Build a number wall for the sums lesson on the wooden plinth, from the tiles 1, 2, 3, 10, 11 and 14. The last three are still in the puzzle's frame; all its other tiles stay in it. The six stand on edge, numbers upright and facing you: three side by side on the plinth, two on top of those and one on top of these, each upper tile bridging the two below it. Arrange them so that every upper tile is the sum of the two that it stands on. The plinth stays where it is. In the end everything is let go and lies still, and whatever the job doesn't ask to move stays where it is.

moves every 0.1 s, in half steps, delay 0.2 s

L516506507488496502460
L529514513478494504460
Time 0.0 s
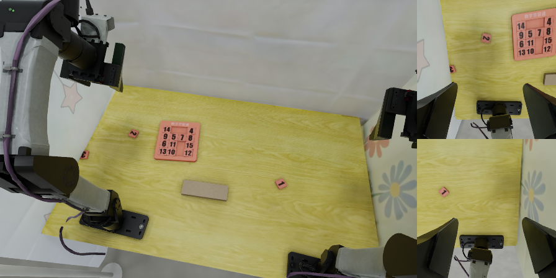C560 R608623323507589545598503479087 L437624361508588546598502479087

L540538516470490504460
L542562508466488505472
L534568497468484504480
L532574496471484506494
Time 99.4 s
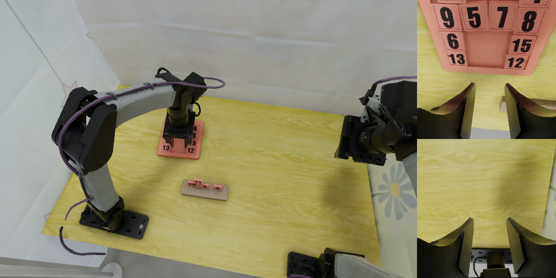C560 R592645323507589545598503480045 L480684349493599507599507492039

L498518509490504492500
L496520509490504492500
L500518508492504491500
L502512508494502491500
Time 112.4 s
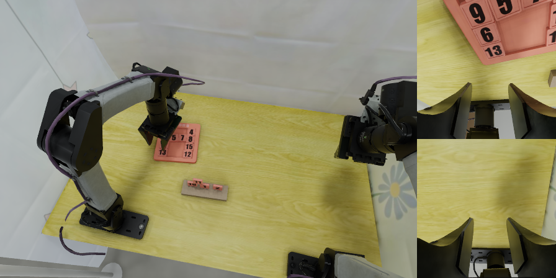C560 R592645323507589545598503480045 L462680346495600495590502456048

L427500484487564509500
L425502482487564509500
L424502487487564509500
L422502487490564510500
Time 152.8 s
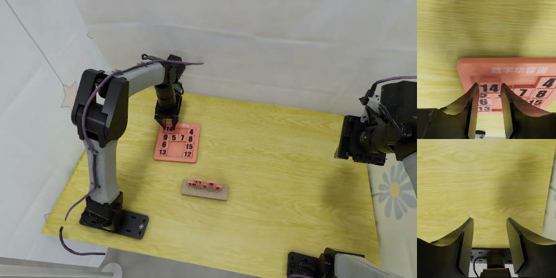C560 R592645323507589545598503480045 L469691372499600502600501491029

L555420481506506499490
L575424467504508499490
L575436456500506500490
L573452449498502500490
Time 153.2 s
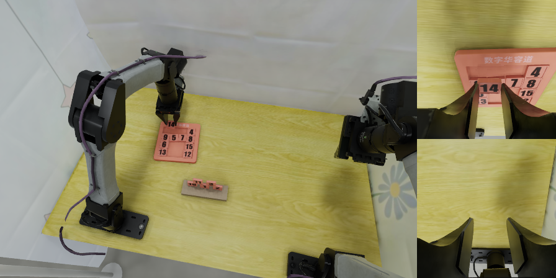C560 R592645323507589545598503480045 L473685372501600506599500488029

L572460451496500501490
L576468450496500501490
L582478449496500503490
L581496447493500504490
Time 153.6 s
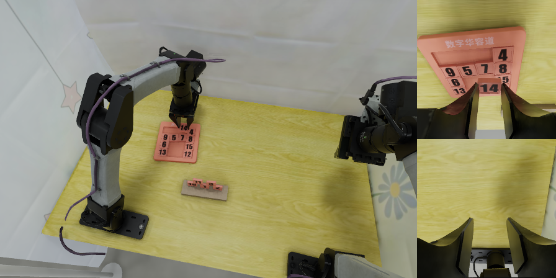C560 R592645323507589545598503480045 L485682366501600505598500482029

L575506448491498506490
L572514451491498506490
L568516454493496505490
L563514459495496503490
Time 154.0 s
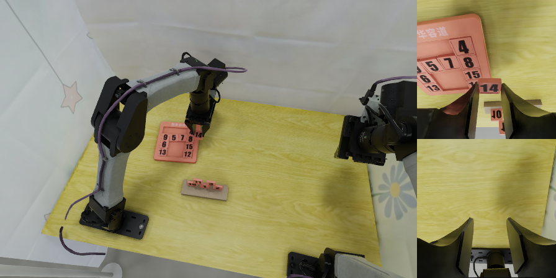C560 R592645323507589545598503480045 L498684359500600503597501477029

L548506466
L536508476
L529510484
L528514488
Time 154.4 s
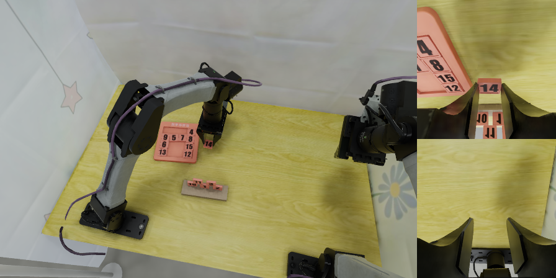C560 R592645323507589545598503480045 L505689354497600500597503476029

L530518488
L526518487502498500490
L524518487
L520514488
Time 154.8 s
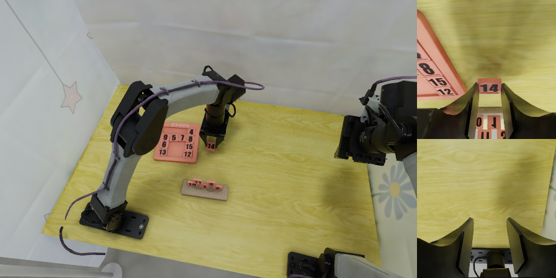C560 R592645323507589545598503480045 L507691353497600500597503477029

L516512489
L514510489
L513510491
L513512491
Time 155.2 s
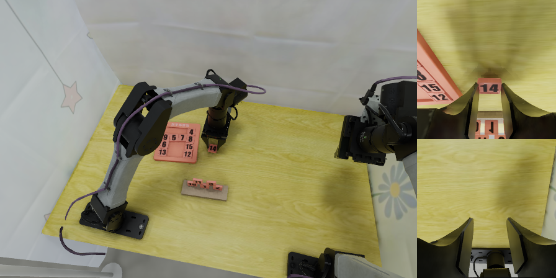C560 R592645323507589545598503480045 L509693352497600500597503477029

L512508489
L512506489
L513502491
L513500491
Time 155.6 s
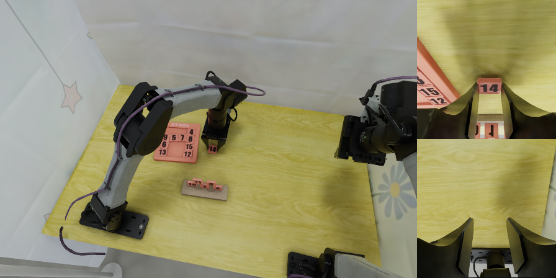C560 R592645323507589545598503480045 L509695352497600500597503477029

L512500489
L512500489
L511500492
L507500495
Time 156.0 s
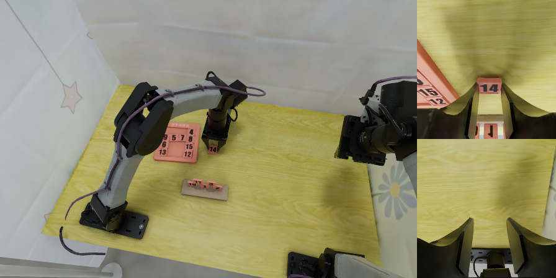C560 R592645323507589545598503480045 L509695352497600500597503477029

hold
hold
hold
L500500502500500500527
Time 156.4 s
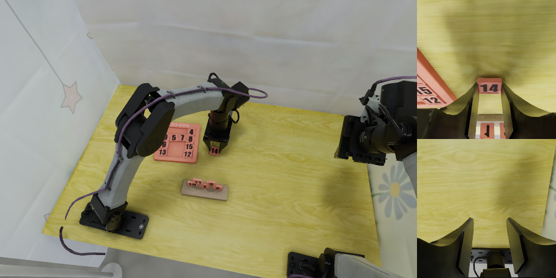C560 R592645323507589545598503480045 L510695351497600500598503478029

L500500502500500500527
L500498502500500500519
hold
hold
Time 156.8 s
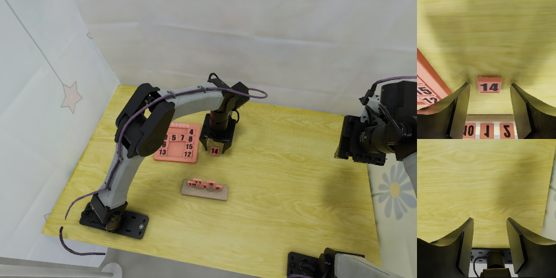C560 R592645323507589545598503480045 L510695351497600500598503478054

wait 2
L500488502498500498500
L500480502496500499500
L500476502486500503500
L495478497477500507500
L488488490469502510500
L476492482462500512500
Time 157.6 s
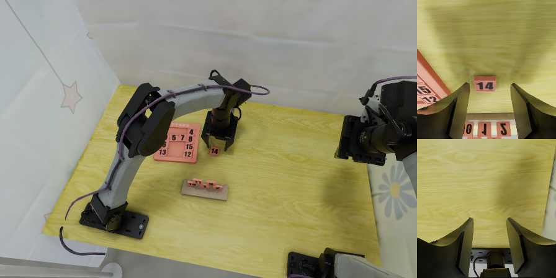C560 R592645323507589545598503480045 L513693353499600500598501478054

L469496480460500512500
L469496480462502512500
L471498477467502509500
L473498477471504508500
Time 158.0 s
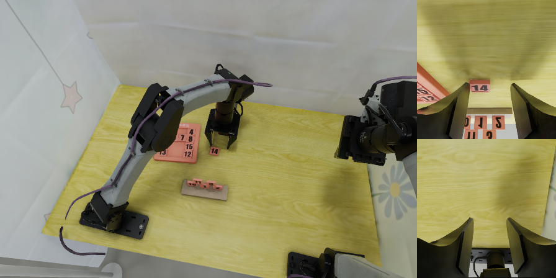C560 R592645323507589545598503480045 L514694354496599489598502480054

L475498476477504507500
L478500482482502504500
L478500484486502503500
L479502486488502502500
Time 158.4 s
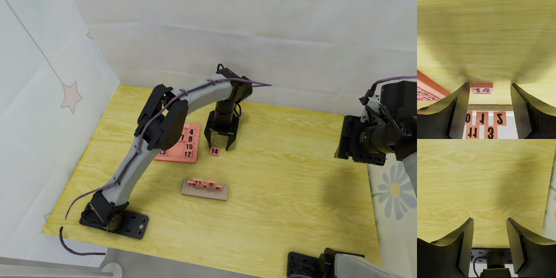C560 R592645323507589545598503480045 L513696353493598480598503479054

L479502486488502502500
L479502486489502504500
L479500488488502502500
L479500488488502502500
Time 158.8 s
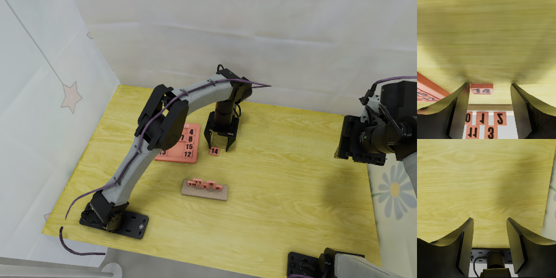C560 R592645323507589545598503480045 L513696353493598480598502479054

L479500488488502502500
L479500488488502502500
L481500487491502504500
L484498489493502504500
L488498490495500505500
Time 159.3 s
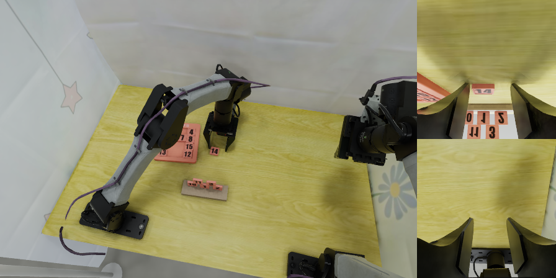C560 R592645323507589545598503480045 L512696353494597478598501479054

L492498491
L495498495
hold
hold
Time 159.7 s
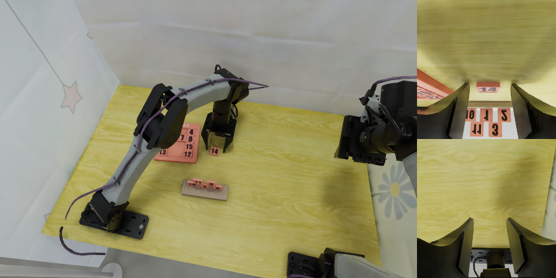C560 R592645323507589545598503480045 L511696352492597475598502478054

hold
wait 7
L502500502500500498466
L502500502500500498466
L502498502500500500480
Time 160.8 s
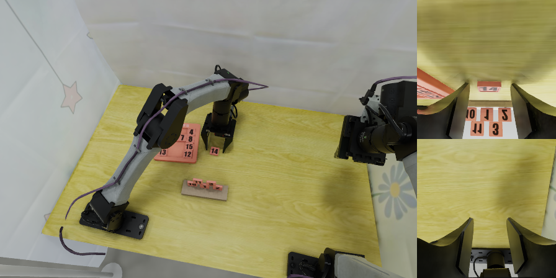C560 R592645323507589545598503480045 L510696351492596474598503478048

L502500502500500500493
L502500502500500500492
L502498502500500500492
L502494502
L502490502
L502482502
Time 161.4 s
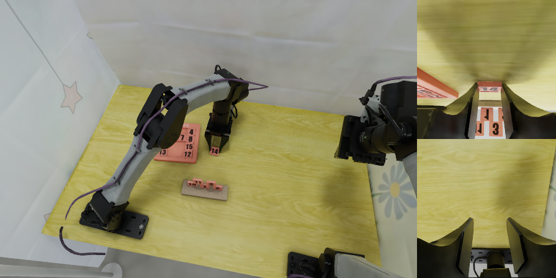C560 R592645323507589545598503480045 L510696351492596474598503478029

L502478500
L505456495511500502490
L510436490522500506490
L514418479536498507490
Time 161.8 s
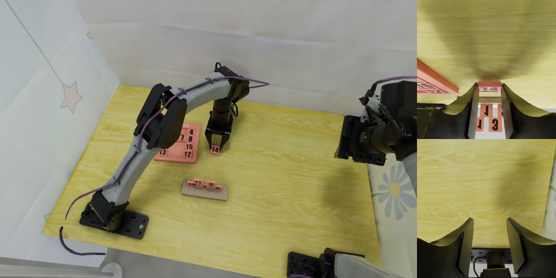C560 R592645323507589545598503480045 L511694352492596475598503478029

L522396469550498506490
L523388461560496502490
L519398462564494502490
L513418463565490499490
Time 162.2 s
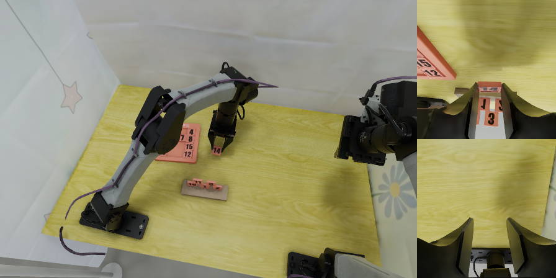C560 R592645323507589545598503480045 L512686347485598487597511478029

L514432469567488497490
L512438469570488492490
L513438471571488486490
L507440472572488482490
